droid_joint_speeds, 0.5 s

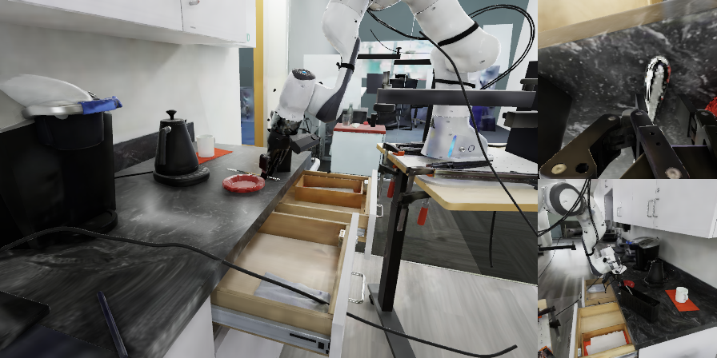R joints 4 40 8 -113 -64 160 98, 618 127 220, 31 -18 -93, 50 87 -1, 32. Camera 562 1082 553, 5 -94 -34, -100 -5 0

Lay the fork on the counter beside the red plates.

[-0.06, -0.17, 0.09, -0.11, 0.13, -0.06, -0.13, 0.62]
